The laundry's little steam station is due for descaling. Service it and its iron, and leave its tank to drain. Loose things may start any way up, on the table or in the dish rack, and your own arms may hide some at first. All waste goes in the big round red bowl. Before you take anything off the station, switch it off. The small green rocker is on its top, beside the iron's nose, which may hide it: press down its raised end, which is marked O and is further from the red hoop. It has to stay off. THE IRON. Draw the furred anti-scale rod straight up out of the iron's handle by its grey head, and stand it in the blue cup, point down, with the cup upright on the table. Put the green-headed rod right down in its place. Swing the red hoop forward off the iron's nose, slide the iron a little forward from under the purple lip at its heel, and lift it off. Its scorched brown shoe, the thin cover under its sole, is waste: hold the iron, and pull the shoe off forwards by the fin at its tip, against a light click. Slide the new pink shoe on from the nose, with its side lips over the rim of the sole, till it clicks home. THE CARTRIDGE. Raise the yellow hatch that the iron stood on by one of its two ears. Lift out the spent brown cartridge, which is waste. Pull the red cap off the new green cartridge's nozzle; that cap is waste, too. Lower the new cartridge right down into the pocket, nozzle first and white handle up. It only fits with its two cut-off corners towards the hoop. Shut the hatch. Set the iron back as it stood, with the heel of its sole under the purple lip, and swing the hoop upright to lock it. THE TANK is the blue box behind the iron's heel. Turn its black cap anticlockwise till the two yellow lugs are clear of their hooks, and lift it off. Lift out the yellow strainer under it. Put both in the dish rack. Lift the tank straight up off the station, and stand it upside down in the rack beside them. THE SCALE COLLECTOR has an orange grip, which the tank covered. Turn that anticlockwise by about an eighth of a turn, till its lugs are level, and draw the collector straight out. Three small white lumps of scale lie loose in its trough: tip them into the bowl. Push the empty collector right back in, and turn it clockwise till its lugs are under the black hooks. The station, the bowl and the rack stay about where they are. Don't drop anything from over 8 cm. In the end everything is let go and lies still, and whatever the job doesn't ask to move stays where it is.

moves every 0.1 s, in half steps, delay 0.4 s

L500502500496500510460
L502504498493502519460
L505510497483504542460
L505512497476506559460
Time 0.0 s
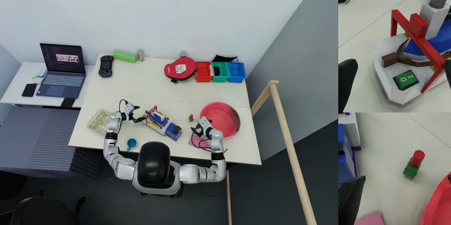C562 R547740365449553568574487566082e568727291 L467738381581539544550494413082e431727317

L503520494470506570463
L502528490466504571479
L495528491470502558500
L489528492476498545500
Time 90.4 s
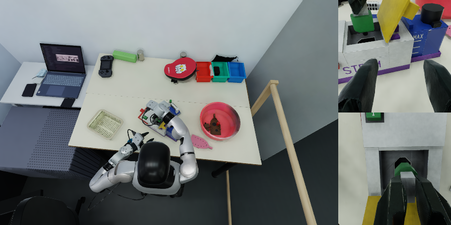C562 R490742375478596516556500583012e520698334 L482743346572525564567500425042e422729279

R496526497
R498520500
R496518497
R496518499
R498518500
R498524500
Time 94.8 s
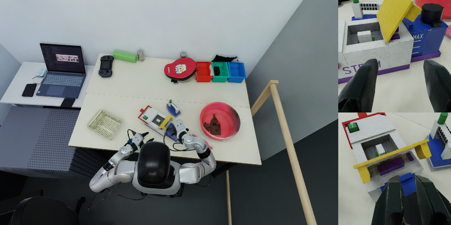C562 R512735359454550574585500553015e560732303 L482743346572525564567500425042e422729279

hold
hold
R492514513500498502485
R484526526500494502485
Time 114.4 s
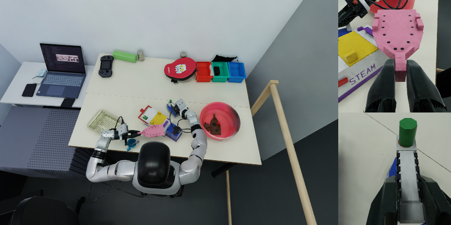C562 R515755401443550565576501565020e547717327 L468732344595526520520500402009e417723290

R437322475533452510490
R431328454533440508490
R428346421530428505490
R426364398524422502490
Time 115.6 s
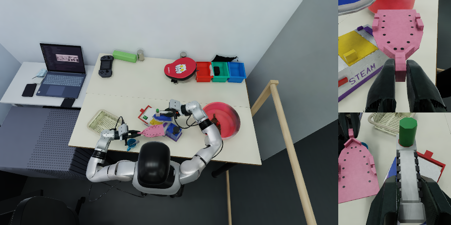C562 R499715364414551501500497600020e560698323 L468732344595526520520500402009e417723290

R498476502509496508490
R497474504511498508490
R497474506511498508490
R497474506511498506490
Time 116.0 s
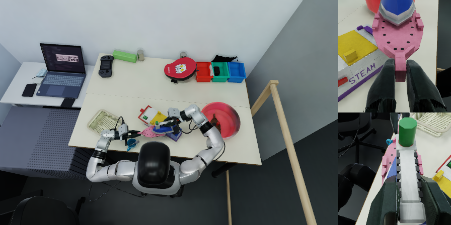C562 R499717351417552481480504598020e562699321 L468732344595526520520500402009e417723290

R497476506509498506490
R498484502507500505490
R500490502
R498496500
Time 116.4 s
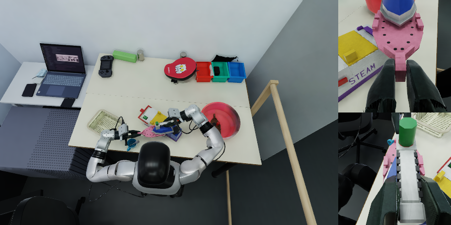C562 R499716351416551481479503598020e562699321 L468732344595526520520500402009e417723290

hold
hold
hold
L496490501500500498492
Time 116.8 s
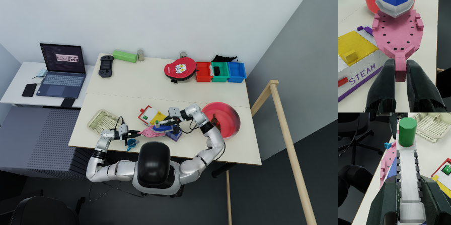C562 R499714351415550483479498598020e562699321 L468732344595526520520500402009e417723290

L494480501501500494492
L493474503499500492492
L495474505499498494492
L505484505
L515490507
L523492506
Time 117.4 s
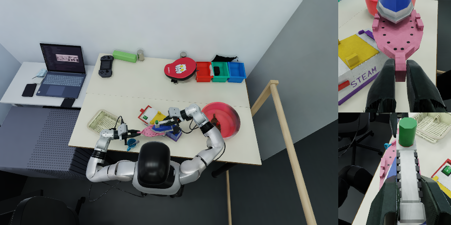C562 R499714351415550483479498598020e562699321 L468730345595523520520500402009e417723290

L526496504
L526498504
L526498504
L530500505498502500492
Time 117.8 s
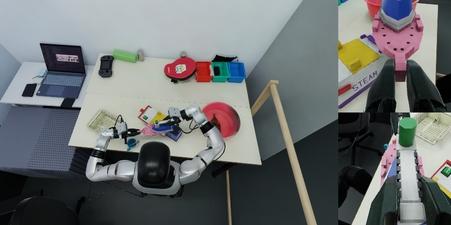C562 R499713351415549483479498598020e562699321 L468728345595522520521499402009e417723291

L534500504
R495498495 L536498502500502502492
R489496492500494502490 L538498502
R483496491500492502490 L536494500
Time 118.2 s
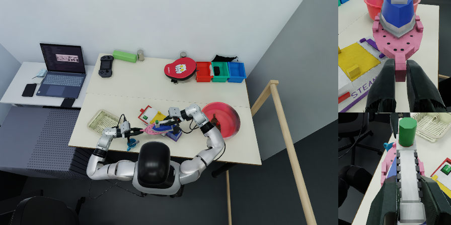C562 R500714352415550484480499598020e562699321 L472727347595523521521499402009e417723293

R489496492500494502490 L528496501
R508500503 L520502503
R506500503 L520502503
L514500502
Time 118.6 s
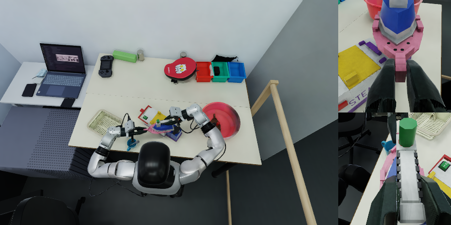C562 R498714351415550481478499597020e562699320 L478727347595524519520499402009e418723296

L510500502
R496500497 L506500501
R496500497 L504500501
R494498499 L504498501
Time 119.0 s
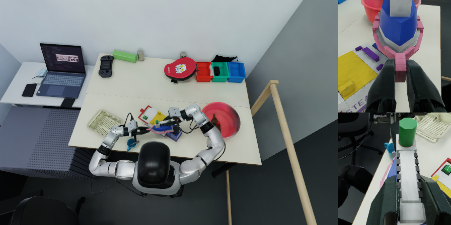C562 R499714351415550483480499598020e562699321 L481727348595524520521499402009e419724298

R494498497 L504498501
R494498499 L504498501
R496498499 L504498501
R496498499 L504498501
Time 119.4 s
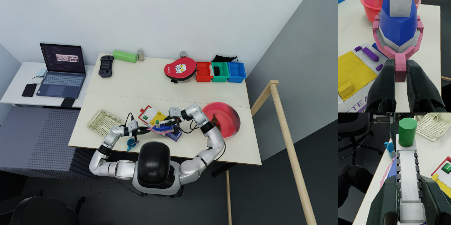C562 R500714351415550483480499598020e562699321 L481727348595524520521498402009e419724298

R496498499 L504498501
R496498499 L504498501
R496498499
R496498499
R496498497
R496498497
R494498497 L502498500502500500520
R494498497 L502498500502500500520
R496498499 L502498498500500500515
R505498505
R500504514500510500490 L494484499
R494508521500520500490 L488468498
R483522540500540500490 L474466512500496502500
R475530551498552502490 L465476525500492502500
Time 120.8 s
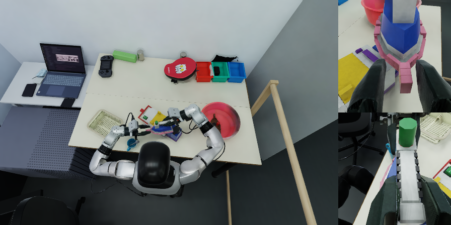C562 R499714351415550481478499598020e562699321 L482727348595524520521500402027e419724299

R468538568500566502490 L439498563497480504500
R465540575500574502490 L418512592495470507500
R467538574500574502490 L406540616491462515500
R470534568500568502490 L403564622487458520500
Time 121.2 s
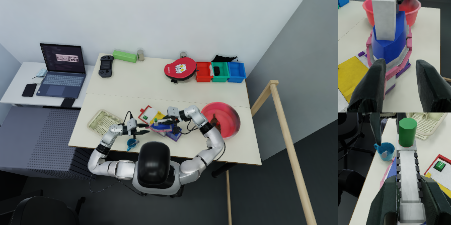C562 R497717356414550495494499600020e562700321 L480722349595524521521500402027e418722300

R479522551500552502490 L414598617481458529483
R488514538502538500490 L425620609478460535483
R496504522502520500490 L449638585475466542491
R498498510504508501490 L465646567472472546500
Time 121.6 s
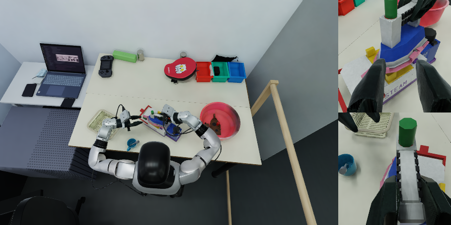C562 R491725368419550531536500593020e559706323 L467724364589528535537499407027e419720305

R501494504 L486620538477482541500
R499492504 L490592523482486534500
R497492504 L493550507490492521500
R498492502 L493520505496496510500
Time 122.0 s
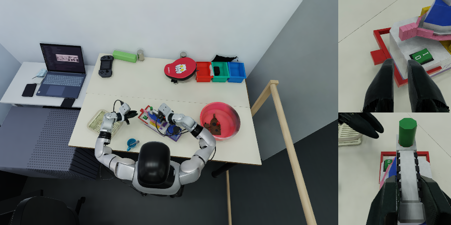C562 R489728373427550547554501584020e556710325 L458746384571552548557497418011e425721315

R498492502 L493504503
R498494502 L495500503
L497498504
L497496504
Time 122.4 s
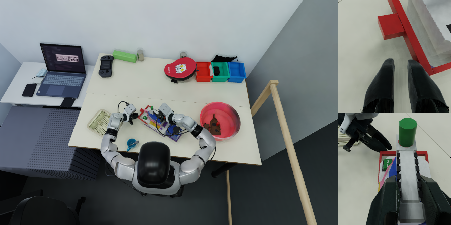C562 R489728374427550547555501584020e556710325 L458757386562564547561499421011e429722319

L497496504
L498498502
hold
hold
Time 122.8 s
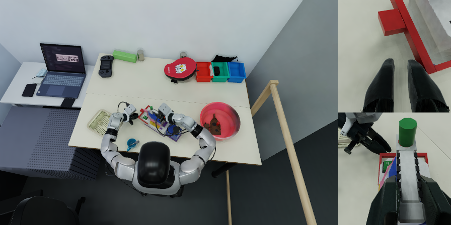C562 R488727374427549547555500584020e556710325 L458757386561564547562499421011e429723320

hold
R504510501506500503490
R508522501512500504490
R506530501510500504490
R502532500
R498528500
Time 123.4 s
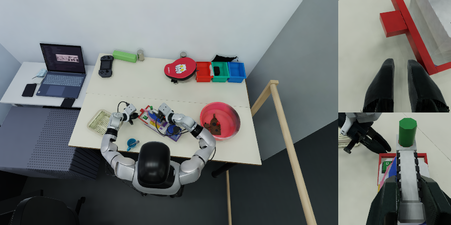C562 R488728374427549548555500584020e556710324 L458757386561564547562499421011e429722320

R498528498
R505520497
R511514494
R512510490496500497490
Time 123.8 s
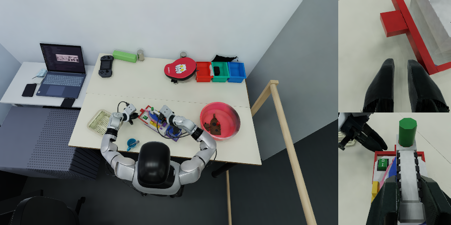C562 R489732374426545551555497583020e557714322 L458757386560564547562499421011e429722320

R512510488
R508510491
R505508493
R503508494
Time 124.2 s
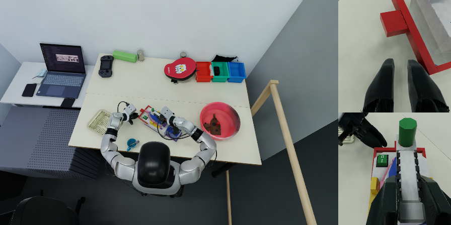C562 R490734374426545551555497583020e557715321 L458757386560564547562499421011e429722320

R503508494
R503508494
R503508494
R503508494
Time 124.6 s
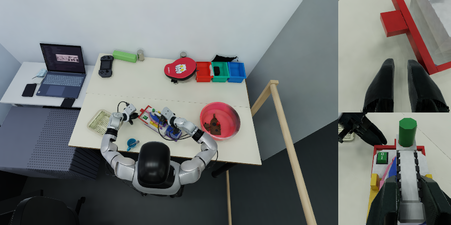C562 R491734374426545551555496583020e558715321 L458757386560564547562499421011e429722320

R503508496
R503508496
R502506498
R500506498
R500506498
R500506498
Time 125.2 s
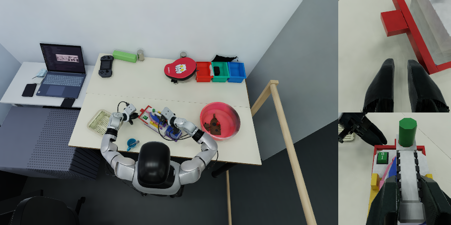C562 R491734373426545551555497583020e559715320 L458757386560564547562499421011e430722320

R500506498
R500504498
R500504498
R500504498
R500504498
R500504498
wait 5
R502504498498500498520 L512510514502500500489
R502508498499500496520 L524520528502500500489
R500500502500500500514 L533532536
R499486508 L531542534
R501472506506502503500 L519520519
R505456505506502503500 L507494507497498504500
R506442503508502503500 L504464499495502505500
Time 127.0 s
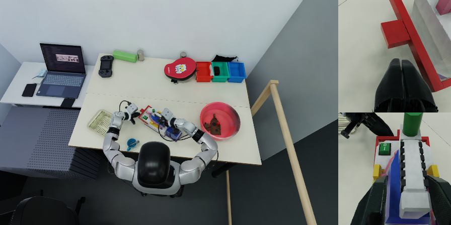C562 R492737372428549548555498584038e559715320 L461758390561563547561500421000e432723322

R504438503507502505500 L506450499495502505500
R501454504505502505500 L512436498495502505500
R499468508505502505500 L522430491493502507500
R498478510508502503500 L533428485493502507500
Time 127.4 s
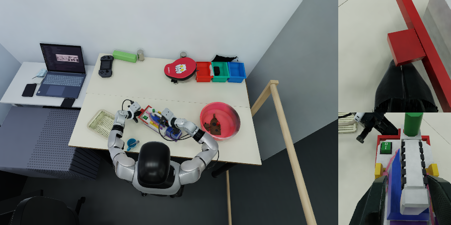C562 R493735371428550548554498584038e559713320 L463761393559565548563501422000e437722326

R498478512508502503500 L542432479493502505500
R498478512508502503500 L549442472493502505500
R498480512508502503500 L554448468495502505500
R498484510506502503500 L556462467493502505500
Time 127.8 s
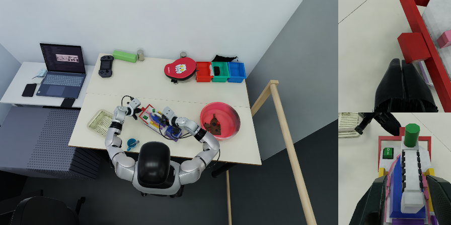C562 R493731370428550547554499584038e560711321 L464749392555571545563501422000e435717327

R499490506 L553472464493500505500
R499494504 L546482469493500505500
L539488474493500503500
L523494486
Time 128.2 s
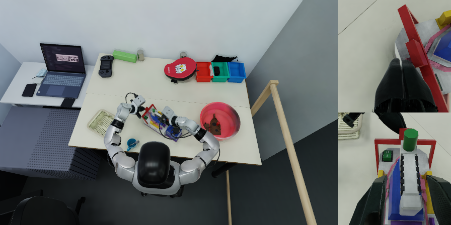C562 R493729371427548549555498584038e560711321 L471739388552574543562502422000e435713329

L513496494
L507496497
L506496499
L506498499
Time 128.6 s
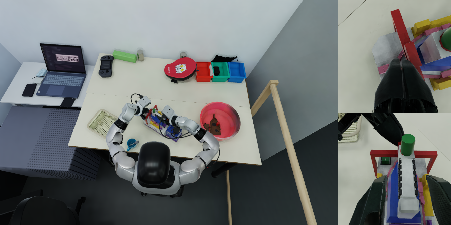C562 R493728372427548549555497584038e560710321 L477737384550577541562501422000e437712330

L506498499
L506498499
L504498499
hold
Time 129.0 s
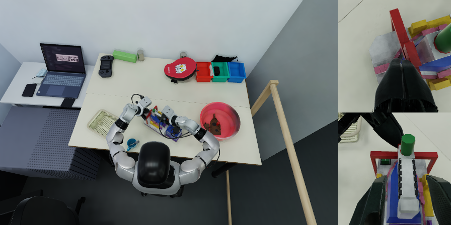C562 R493728372427548549555497584038e560710321 L478737383550577540562501422000e437712331

hold
hold
R520492503501504506500 L489496506
R539484507500508510500 L478494513
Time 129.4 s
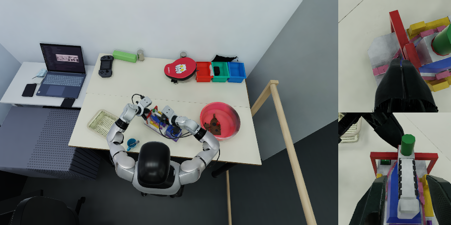C562 R493728372427548549555497584038e560710321 L478737383550577540562500422000e438712331

R583478514501516518500 L468476509502500502500
R611478516502520525500 L464462498
R636492523506524523500 L470456511515500509540
R643496528513524518500 L477460529526502514540
R639516529515520507500 L486448562551508525540
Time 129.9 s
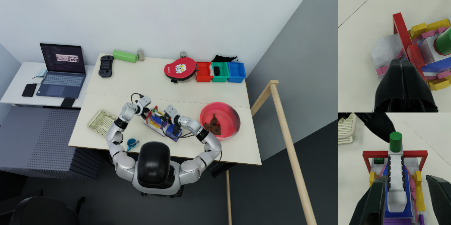C562 R498727373428545553559498581038e563710317 L477735384551576540562500421000e437711331

R637530529514516498500 L483430588569510534528
R602534521509510495500 L493414592581512540515
R579534515505508493500 L506404586585514540505
R540522505503504494500 L527396567585520540500
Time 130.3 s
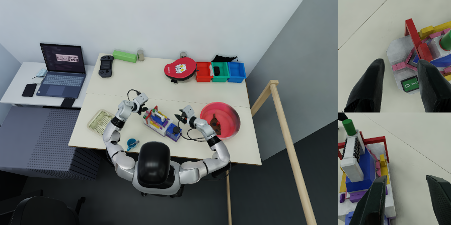C562 R522728377432536564570505572038e571711306 L473727387548574547560512421037e435706331

R520516499 L539392555585522538500
R507508495 L555390534583528538500
R505506497 L568392517581530538500
R503508496 L584400496579534539500
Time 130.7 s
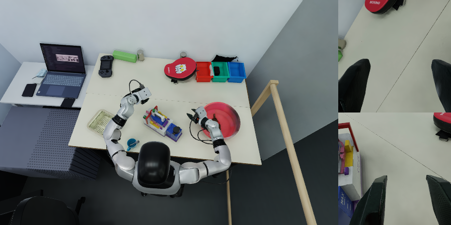C562 R538733381437533570574500567038e572712302 L474712401541554574545558433057e437703332

R503508496 L595410479579538539500
R503506496 L602428460574542541500
R502504498 L608440445572544542500
L611462429568548544500
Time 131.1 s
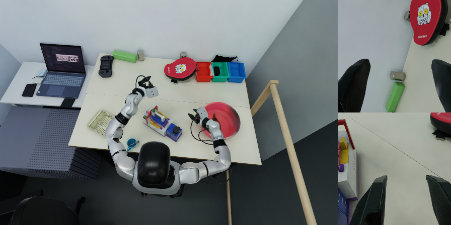C562 R539734381437533571574498567038e572712302 L487690406549519585517594470057e440700334

L610480421566550543500
L606506410561552547500
L605526404559554550500
L593552402554554554500
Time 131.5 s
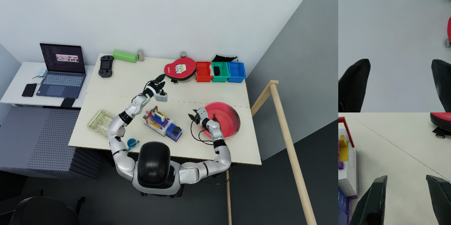C562 R540734380437533570574499567038e572712302 L504679399567499574494599508057e443698335

L585570401550556555500
L564594407545552560500
L551608411542552564500
L529624422538550567500
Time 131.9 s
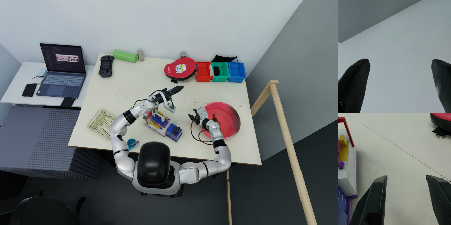C562 R540734380437534570574499567038e572712302 L524679381589497546478584549057e447694336

L514634429533548570500
L484642453530540578500
L465644466527536582500
L441638490524528585500
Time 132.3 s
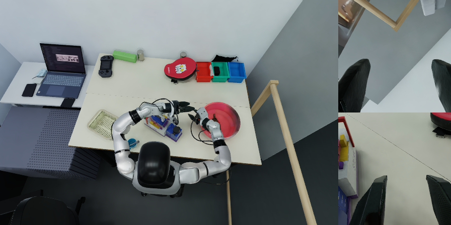C562 R540734380437534570574499567038e572712302 L537694363597521515476557579057e452690337

L424632508524522587500
L411610524522512587500
L405594535522504585500
L420562540518496564500
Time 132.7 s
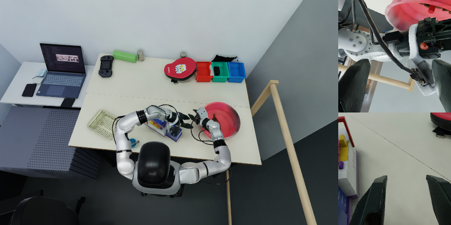C562 R540734380437534570574499567038e572712302 L535716351579561496482530594057e458685336

L437544536514492547500
L461520530508492526500
L478508521504494511500
L487502518504494503500
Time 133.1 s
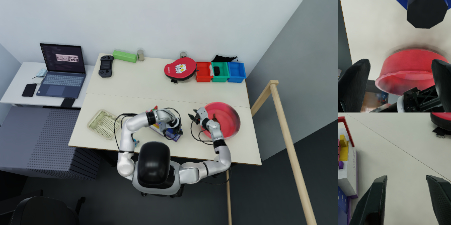C562 R540734380437534570574499567038e572712302 L521736352536593500485505599057e467681334

L491500515502494500500
L494500513
L494500513502494500500
L494502511
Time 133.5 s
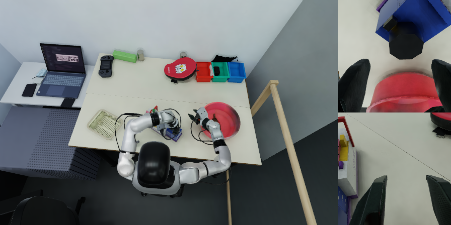C562 R540734380437534570574499567038e572712302 L517738354526597503484501599057e470681333

L495502507
L497502504
hold
hold
